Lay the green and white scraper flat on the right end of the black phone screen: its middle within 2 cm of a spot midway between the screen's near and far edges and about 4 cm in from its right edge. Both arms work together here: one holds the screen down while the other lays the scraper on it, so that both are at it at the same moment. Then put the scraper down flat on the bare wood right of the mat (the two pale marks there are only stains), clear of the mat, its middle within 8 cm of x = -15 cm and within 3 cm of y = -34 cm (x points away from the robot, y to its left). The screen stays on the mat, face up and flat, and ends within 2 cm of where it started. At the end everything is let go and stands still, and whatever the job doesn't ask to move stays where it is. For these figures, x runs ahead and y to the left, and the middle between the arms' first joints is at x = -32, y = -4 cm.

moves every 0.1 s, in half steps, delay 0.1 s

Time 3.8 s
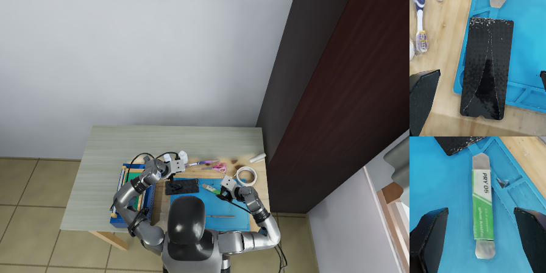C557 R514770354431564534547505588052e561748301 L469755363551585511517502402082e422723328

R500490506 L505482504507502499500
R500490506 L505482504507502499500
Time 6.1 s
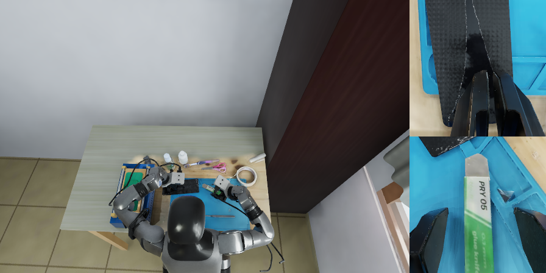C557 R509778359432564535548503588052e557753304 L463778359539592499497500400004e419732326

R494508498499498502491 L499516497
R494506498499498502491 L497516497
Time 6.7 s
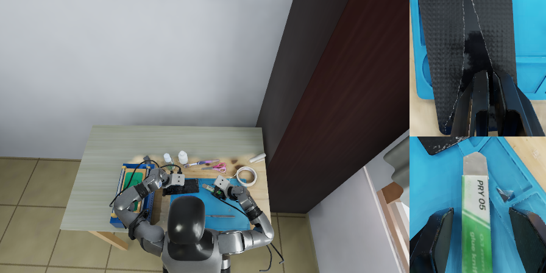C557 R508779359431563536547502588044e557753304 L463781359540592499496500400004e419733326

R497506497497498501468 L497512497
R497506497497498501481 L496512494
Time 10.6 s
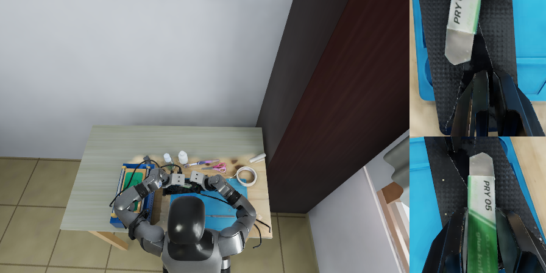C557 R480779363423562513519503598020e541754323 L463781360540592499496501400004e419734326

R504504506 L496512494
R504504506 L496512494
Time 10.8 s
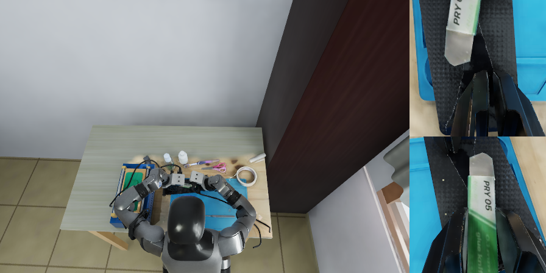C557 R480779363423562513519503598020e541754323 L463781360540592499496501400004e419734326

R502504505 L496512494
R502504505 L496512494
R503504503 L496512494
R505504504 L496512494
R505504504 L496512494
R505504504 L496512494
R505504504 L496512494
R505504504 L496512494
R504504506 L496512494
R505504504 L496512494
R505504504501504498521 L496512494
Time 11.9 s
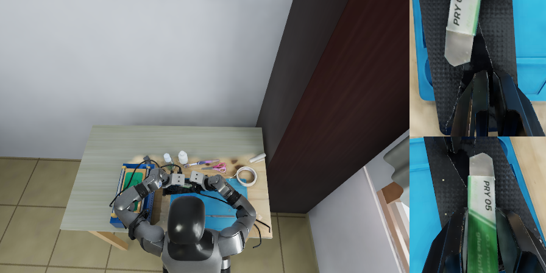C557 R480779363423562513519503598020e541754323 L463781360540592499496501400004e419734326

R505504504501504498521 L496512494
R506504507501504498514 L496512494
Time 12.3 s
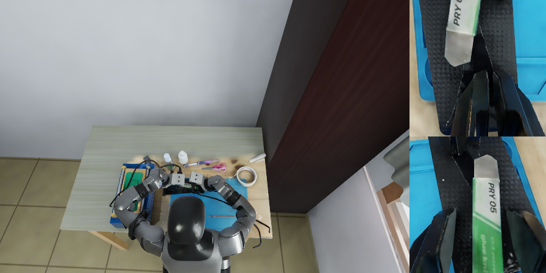C557 R479779362422562512518503598039e541754323 L463781360540592499496501400004e419734326

R509504510502506496500 L497512492
R509504510502506496500 L496512494
R509504510502506496500 L497512492
R509504510500506496500 L496512494
R509504510500506496500 L497512492
R509504510499506497500 L496512494
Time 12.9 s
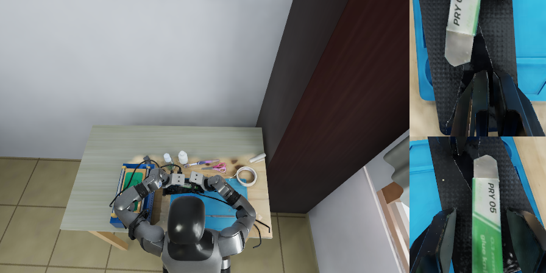C557 R479779363422562512518503598039e541754323 L463781360540592500496501400004e419734326

R509504510 L497512492
R509504510 L496512494
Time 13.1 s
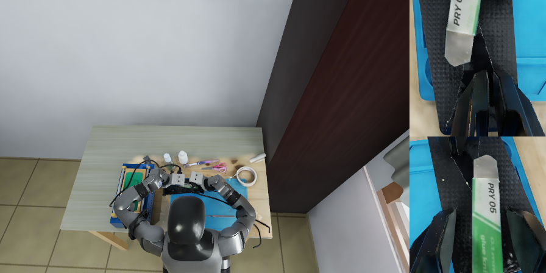C557 R479779363422562512518503598039e541754323 L463781360540592500496501400004e419734326

R509504510 L497512492
R509504510 L496512494
R510504508 L496512494
R510504508 L496512494
R509504510 L497512492
R509504510502506496500 L497512492495500502500
R510504508502504496500 L496512494
R510504508502504496472 L497512492
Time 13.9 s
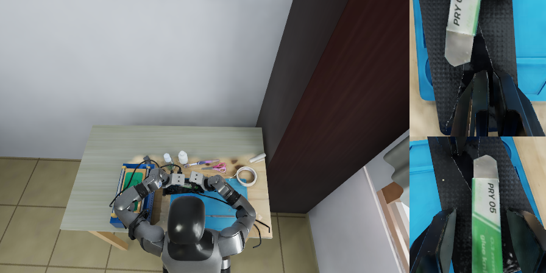C557 R479779363422562512518503598039e541754323 L463781360540592499496501400004e419734326

R509504510502506496472 L496512494
R507504503499504497484 L497512492
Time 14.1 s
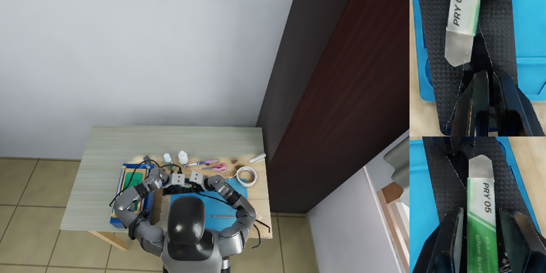C557 R479779364423562514519502598024e541754323 L463781360540592499495501400004e419734326

R507504503499502497492 L496512494
R507504503499502497492 L496512494
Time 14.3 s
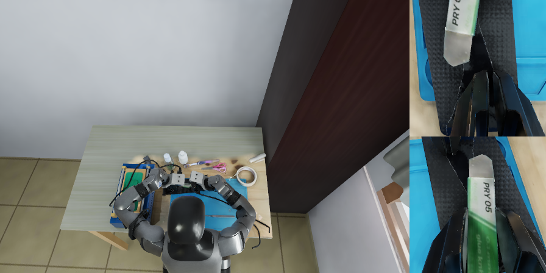C557 R479779364423562514519502598021e541754323 L463781360540592499495501400004e419734326

R507504503499502497492 L497512492
R507492503 L497512492
R507478503 L497512492
R513462501499506497490 L496512494
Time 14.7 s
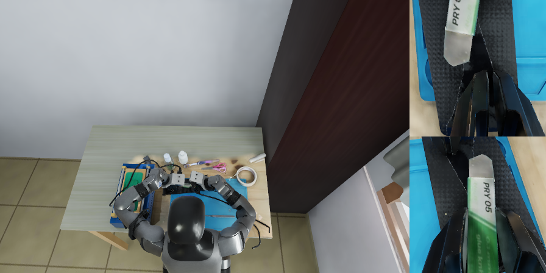C557 R480779363423562514520502598021e541754323 L463781360540592499495501400004e419734326

R516446502502508501490 L496512494
R536442496506518502490 L499492493
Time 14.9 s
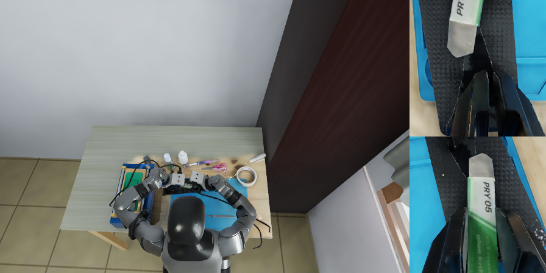C557 R482778362425565513522506597020e542753324 L463781360540592499495501400004e419734326

R554446490509526504490 L500474494
R554456490509526504490 L500466494
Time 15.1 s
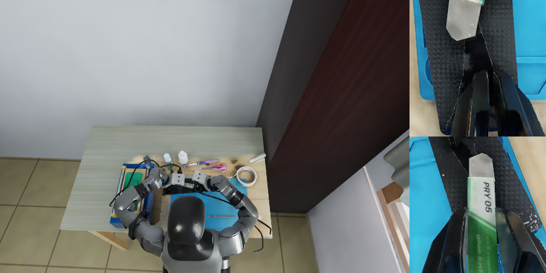C557 R486775361427566517528507596020e544753322 L463781359539592499496500400004e419733326

R556458491511526505490 L513450501500494496500
R563464489511530505490 L522438505503488493500
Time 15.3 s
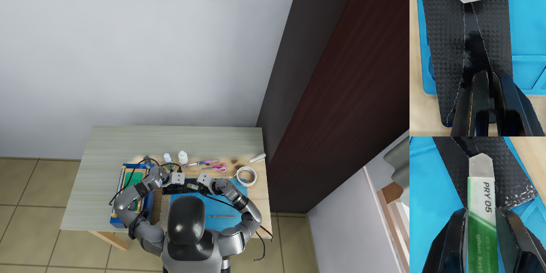C557 R491774358428566522535507593020e548754318 L463778360539592499497500400004e420732327

R560468490512528503490 L524440505501486492500
R562468491514528502490 L524440505502488490540
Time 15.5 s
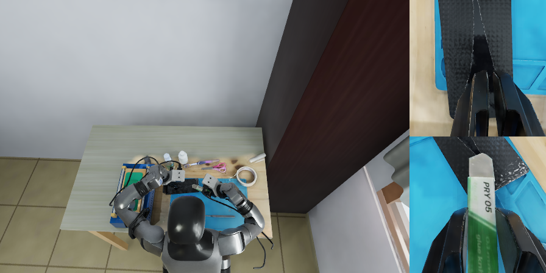C557 R497773356431566528544508590020e550755314 L464772361540592502501502400004e420730327

R568470491514530502490 L521436507503486486540
R564474492513528501490 L517440507503486486540
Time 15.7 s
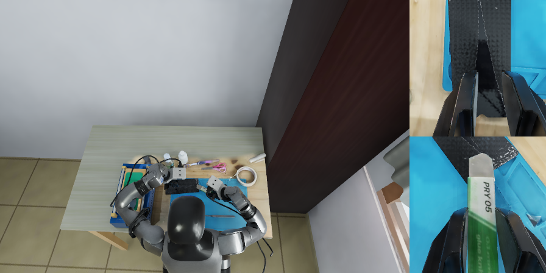C557 R502773354433566535551507586020e552756309 L466767361542590505505503400028e421729328

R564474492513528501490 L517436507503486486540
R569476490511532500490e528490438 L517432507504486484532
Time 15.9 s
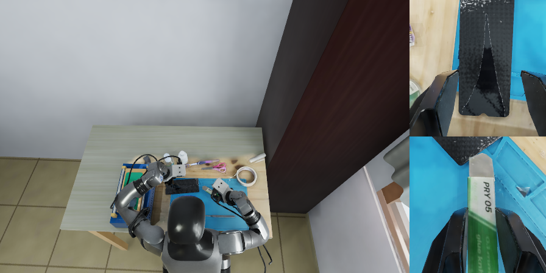C557 R508772352437566541559507581019e554757303 L467762362545589509510505401059e421727328

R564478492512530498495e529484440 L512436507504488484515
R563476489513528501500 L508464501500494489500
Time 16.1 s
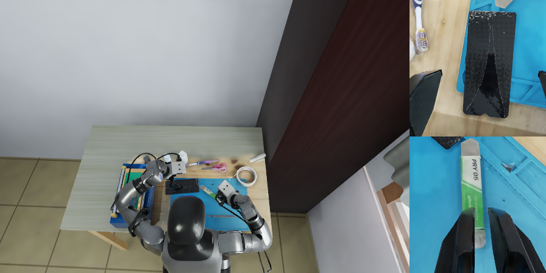C557 R515772349442567547567506574011e556757298 L468756363549586513515506401080e422725329

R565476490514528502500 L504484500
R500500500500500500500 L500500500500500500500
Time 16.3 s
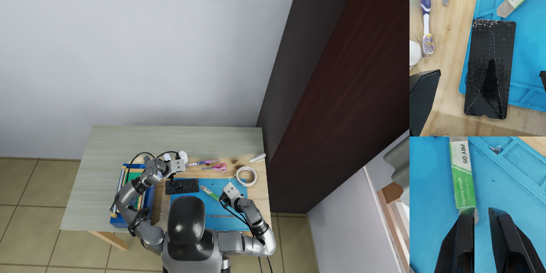C557 R520772347446567552573506568011e558756292 L469754364551585514517506402081e422724329

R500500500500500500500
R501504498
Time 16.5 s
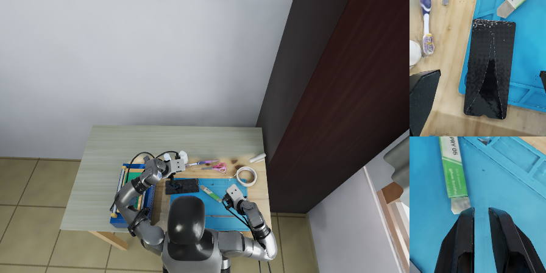C557 R521772347447566553574506567011e558755289 L469754364551585514517506402081e422724329

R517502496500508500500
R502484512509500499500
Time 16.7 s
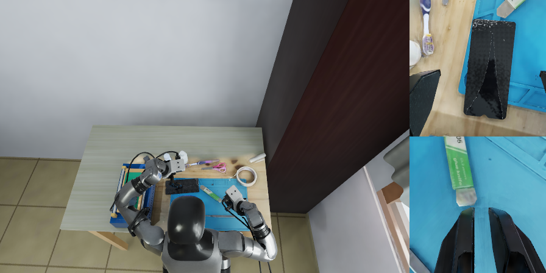C557 R522774345448569550575509565011e558755289 L469754364551585514517506402081e422724329

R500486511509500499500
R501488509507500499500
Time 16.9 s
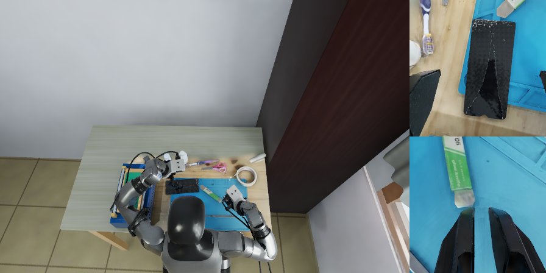C557 R522774345448568551575509565011e558755289 L469754364551585514517506402081e422724329

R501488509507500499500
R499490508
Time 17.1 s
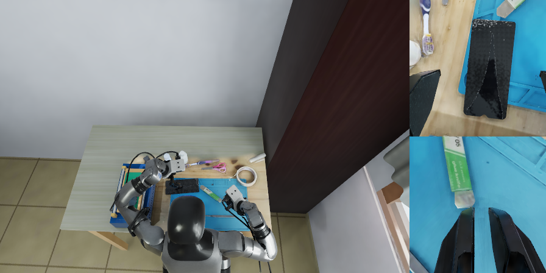C557 R522774345448568551575508566011e558755289 L469754364551585514517506402081e422724329

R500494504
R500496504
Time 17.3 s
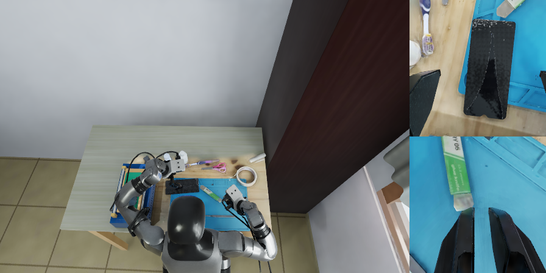C557 R522773346448567552575507566011e558755289 L469754364551585514517506402081e422724329

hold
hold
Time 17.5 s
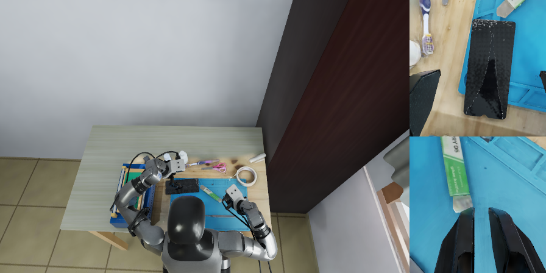C557 R522773346448567553575507566011e558755289 L469754364551585514517506402081e422724329

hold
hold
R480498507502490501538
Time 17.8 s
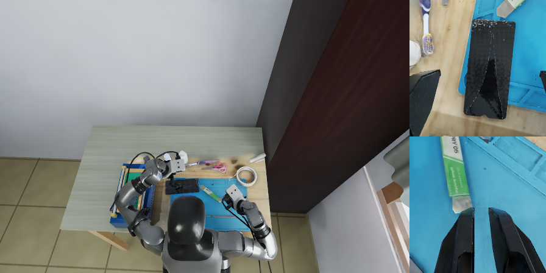C557 R522772346448567553575506566011e558755290 L469754364551585514517506402081e422724329

R462496514504484502539
R455496516506482500524
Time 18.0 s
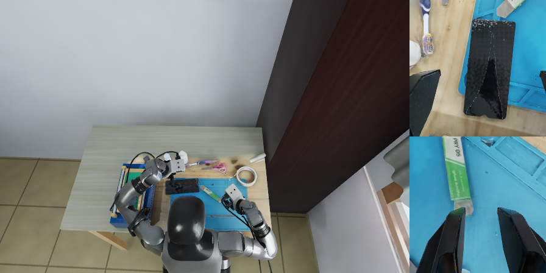C557 R520772347446566552573506568035e558755291 L469754364551585514517506402081e422724329

R471502508502490501505e508486516
R478502506500492500500e511482511
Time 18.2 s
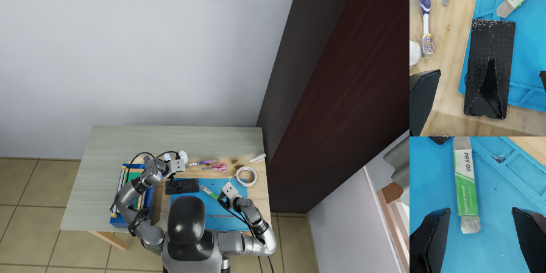C557 R516771349444565551569504572049e558755294 L469754364551585514517506402081e422724329

R474498505499490502500
R471498508500490504500
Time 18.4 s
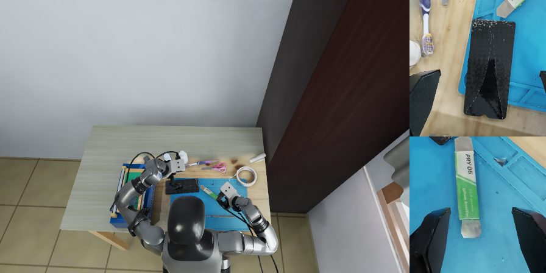C557 R515771349443565550568503574049e559753295 L469754364551585514517506402081e422724329

R479500504501492503500
R483500504501492503500
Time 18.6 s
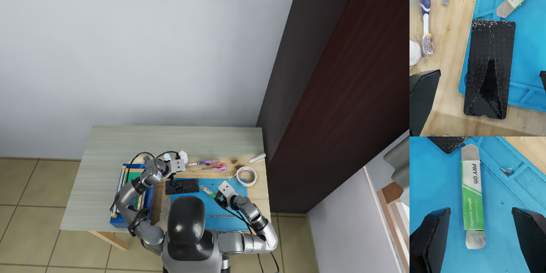C557 R513771350441565548565504576049e559753297 L469754364551585514517506402081e422724329

R485498505502494501500e505488509
R486498507502494501500e507486509
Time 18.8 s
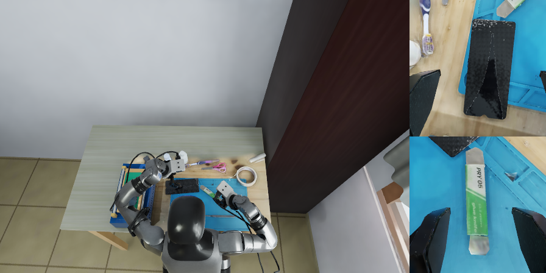C557 R511771350440564547564503577049e559752298 L469754364551585514517506402081e422724329

R485498505502494501500
R485498505
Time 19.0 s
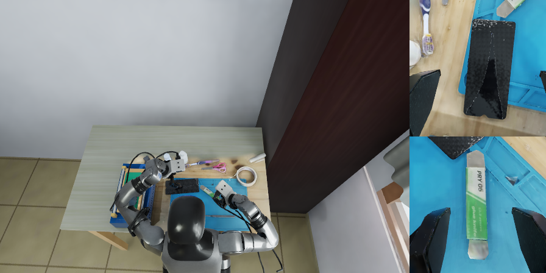C557 R510771351439564546562503578049e560751299 L469754364551585514517506402081e422724329

R492500503
R497500503
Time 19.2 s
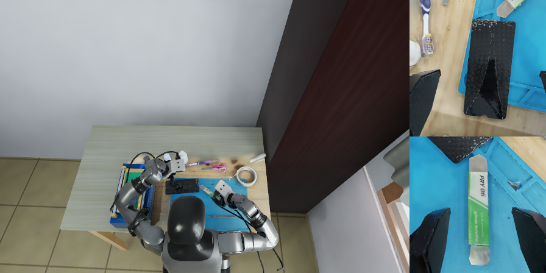C557 R509770351438564546561502579049e560751300 L469754364551585514517506402081e422724329

hold
hold
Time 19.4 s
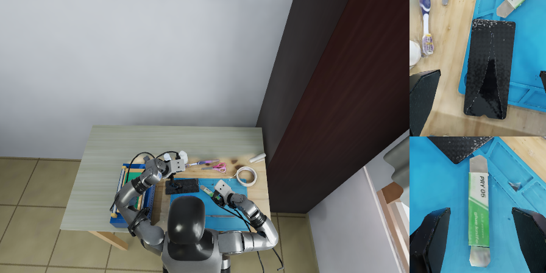C557 R509771351438564546561502579049e560751300 L469754364551585514517506402081e422724329

hold
R485510511
R475520518
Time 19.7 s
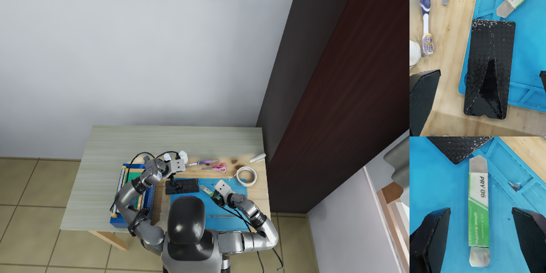C557 R509771351438564546561503579049e559751300 L469754364551585514517506402081e422724329

R472526521
R484520513
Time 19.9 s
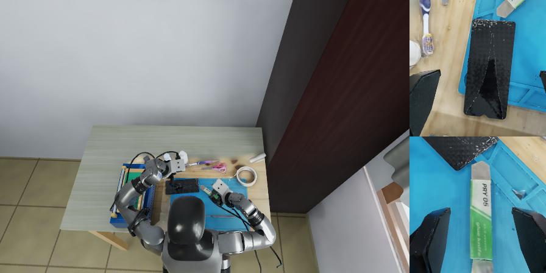C557 R506772353437563545561503579049e558753302 L469754364551585514517506402081e422724329

R491520507
R495520507
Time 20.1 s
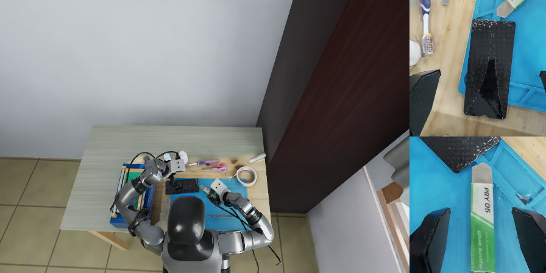C557 R505774354438564545561503579049e557754303 L469754364551585514517506402081e422724329

R493518506
R494516504
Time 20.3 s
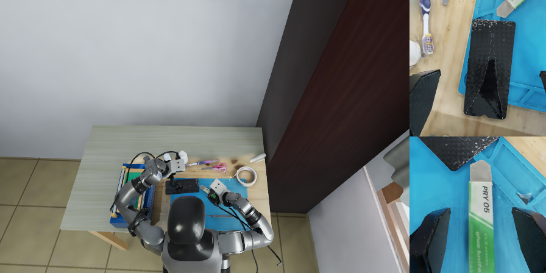C557 R504776354438564546561503579049e556754303 L469754364551585514517506402081e422724329

R495512502
R497512501
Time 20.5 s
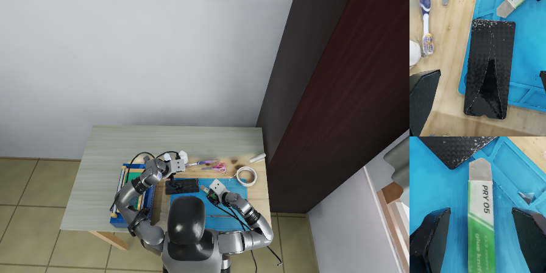C557 R504777355438564546562503579049e556755303 L469754364551585514517506402081e422724329

R498512499
R498512499
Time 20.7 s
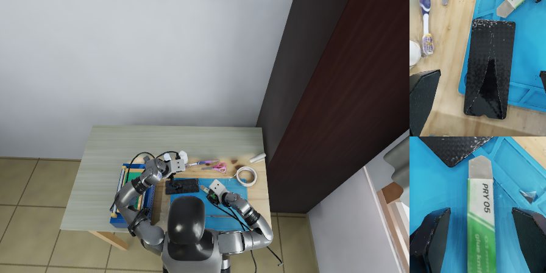C557 R504779355438564546562503579049e556755303 L469754364551585514517506402081e422724329

R497508501501500503494
R498508499499500502494
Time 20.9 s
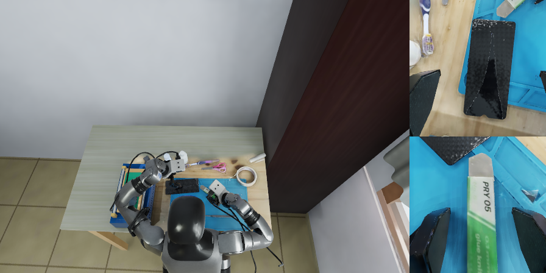C557 R504779355438563546562502579048e556755302 L469754364551585514517506402081e422724329

R499508497497500501465
R498506495498500499468
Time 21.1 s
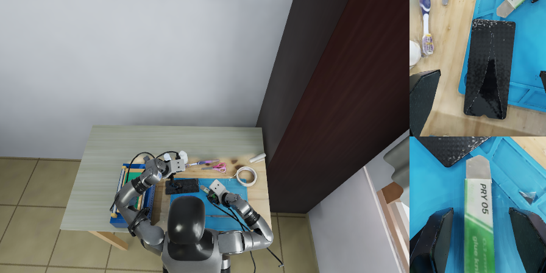C557 R504779356438563547562502578037e556755302 L469754364551585514517506402081e422724329

R499506493498500499481
R500506494498500499491
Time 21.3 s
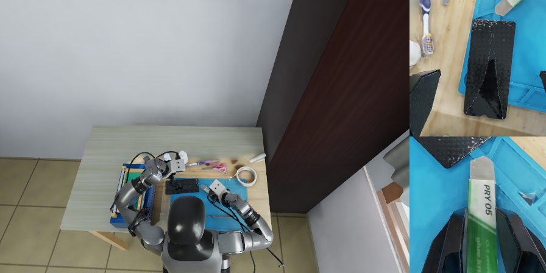C557 R504779356438562547562502578021e556755302 L469754364551585514517506402081e422724329

R500506494496498498492
R500506494496498498492
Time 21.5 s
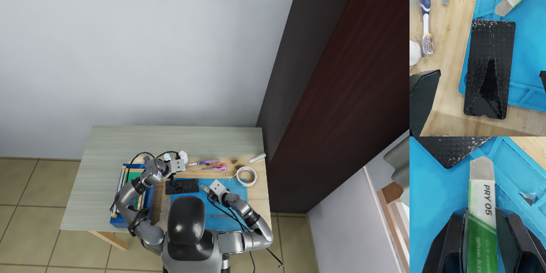C557 R504779356438562548562502578021e556756302 L469754364551585514517506402081e422724329

R500506496
R502506496
